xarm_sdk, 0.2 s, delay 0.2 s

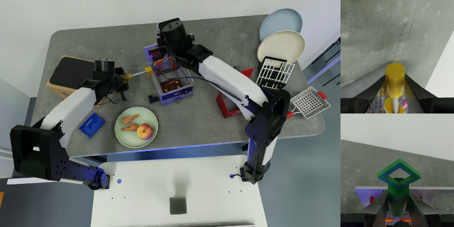R 489 12 271, 83 27 -49, 30 -95 0, 22. L 419 198 134, 65 -19 -73, 76 23 61, 20. Camera -38 14 801, 38 -1 -92, -5 -100 -2
right.set_servo_cartesian([488.7, 11.9, 271.2, -179.8, -60.7, 17.5])
right.set_gripper_position(212)
left.set_servo_cartesian([419.3, 197.9, 133.9, 140.1, 17.0, 93.3])
left.set_gripper_position(198)

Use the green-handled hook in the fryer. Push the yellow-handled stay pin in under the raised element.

right.set_servo_cartesian([488.5, 11.9, 271.2, -179.8, -60.6, 17.5])
right.set_gripper_position(0)
left.set_servo_cartesian([423.0, 186.9, 134.8, 140.1, 17.3, 93.4])
left.set_gripper_position(0)
